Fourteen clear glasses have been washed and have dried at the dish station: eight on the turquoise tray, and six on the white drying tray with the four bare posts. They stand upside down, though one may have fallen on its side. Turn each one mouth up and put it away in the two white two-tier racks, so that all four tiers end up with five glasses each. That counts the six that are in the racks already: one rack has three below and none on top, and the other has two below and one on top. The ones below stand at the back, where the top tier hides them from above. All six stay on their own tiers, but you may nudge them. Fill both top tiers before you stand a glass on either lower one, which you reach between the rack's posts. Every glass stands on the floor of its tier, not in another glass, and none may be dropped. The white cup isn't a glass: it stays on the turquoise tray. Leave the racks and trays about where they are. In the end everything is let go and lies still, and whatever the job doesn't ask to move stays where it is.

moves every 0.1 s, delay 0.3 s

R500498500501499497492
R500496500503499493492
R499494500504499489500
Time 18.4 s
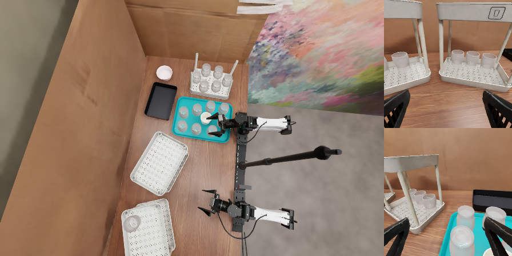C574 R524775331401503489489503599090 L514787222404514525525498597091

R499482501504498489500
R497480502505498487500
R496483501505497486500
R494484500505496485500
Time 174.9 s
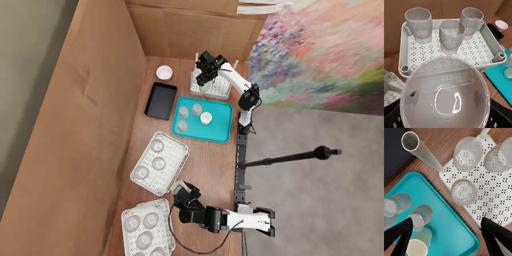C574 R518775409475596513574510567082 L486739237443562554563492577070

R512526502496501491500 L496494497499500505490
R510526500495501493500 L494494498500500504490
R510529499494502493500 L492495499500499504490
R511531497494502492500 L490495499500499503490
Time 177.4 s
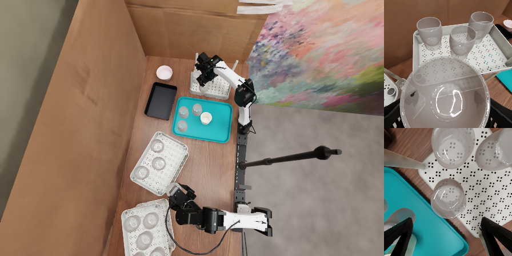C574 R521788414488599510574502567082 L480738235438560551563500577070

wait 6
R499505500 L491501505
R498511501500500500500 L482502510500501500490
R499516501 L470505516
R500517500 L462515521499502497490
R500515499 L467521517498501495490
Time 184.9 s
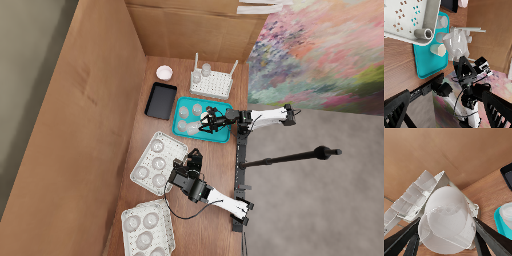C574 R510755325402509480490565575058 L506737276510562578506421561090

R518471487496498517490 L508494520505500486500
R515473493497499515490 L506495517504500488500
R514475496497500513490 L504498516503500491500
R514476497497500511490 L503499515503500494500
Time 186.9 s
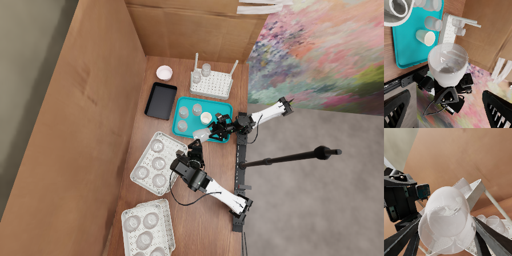C574 R520746313407476472463562569058 L510738288521555581487419558090

R501494500 L500499501
R501494500
R501494500
R501494501
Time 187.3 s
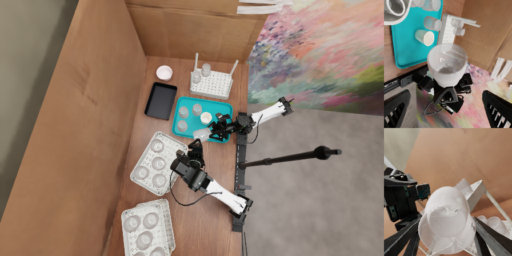C574 R520746313407475472463562569058 L510737288521554581488419557090

R501494501
R501495500
R500498500
hold
hold
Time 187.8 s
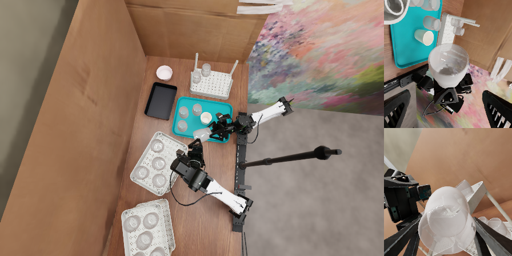C574 R520745313408474472462562569058 L511736288521554582488419557090

hold
L498504510500502501500
L496507519500503501500
L500517525499503500500
L503525525498502498500
L507524522497500497500
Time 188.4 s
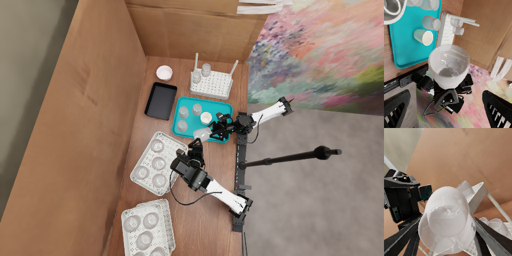C574 R520744313408474472462562569058 L511737290522554581489418557090

L509523519496498497500
L507518516497497499500
L506516513496496499500
L504508505497496499500
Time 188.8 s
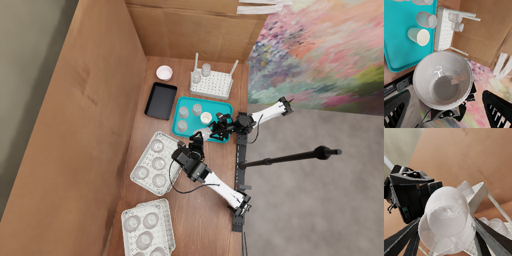C574 R520744313408474472462562569058 L512741299526552581492417556090

L501503499498497500500
L500502495498497501487
L499501495498497502487
L499501495498497502493
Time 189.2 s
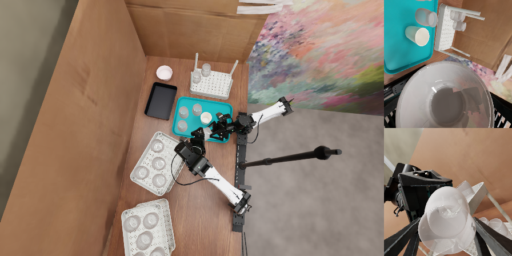C574 R520744313408474472462562569058 L514746305527553581490418557090

L499501495499498502500
L500499495
L500498496
L500498497500499501475
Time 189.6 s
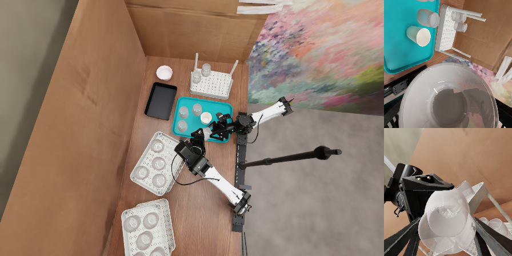C574 R520744313408474472462562569058 L514747305526554580490419558078

L499499498500499500475
L499502498499499499483
R499500502 L500502499499500499483
R499500502 L500502499499500499483
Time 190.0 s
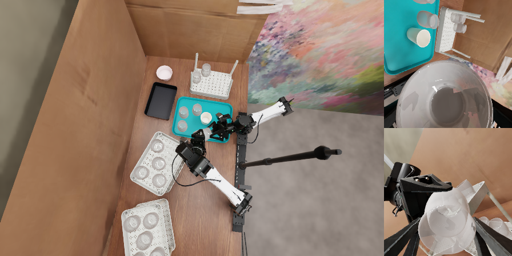C574 R520744313408474471461561569058 L514746304524554581491419557071

R500500502499501500524
R500500502499501500524
R499502501500500499517
R498509499501499497500 L501495503
R498510497501498497500 L501495503503502500490
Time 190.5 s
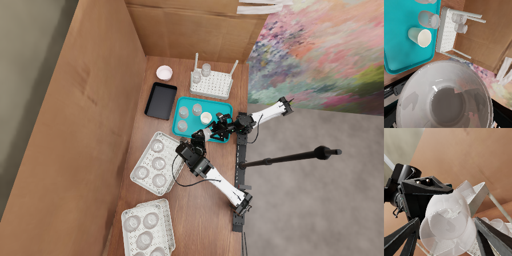C574 R521743313408472472461561568073 L514747304524555580490420559071

R499510497501498497500 L501495502503501500490
R504513499501499496500 L493491500504502501490
R509516501502499496500 L485488497505502501490
R519514504 L481490495501500506490
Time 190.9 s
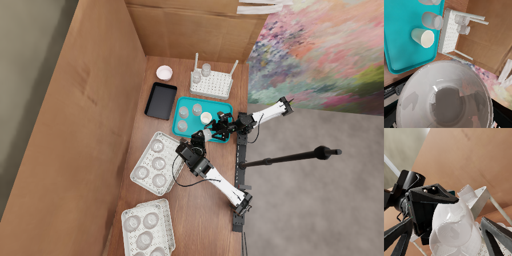C574 R521741314408471473460561568082 L514747303523556579489421560071

R525515506 L479496494497499511490
R516508513503502498500 L492496496495499516490
R505498521507506496500 L500493497494500520490
R489501525511509490500 L501497494492498519490
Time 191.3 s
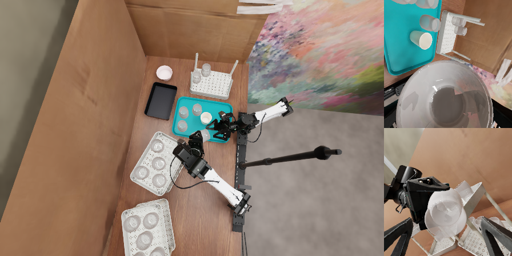C574 R525744315408474472462562569082 L511745302523556580490420559071

R484496524512508489500 L504497492491498519490
R479505524512506485500 L503494489491498520490
R477513526512505483500 L502496486490497519490
R486506516509501489500 L500499489492498515490
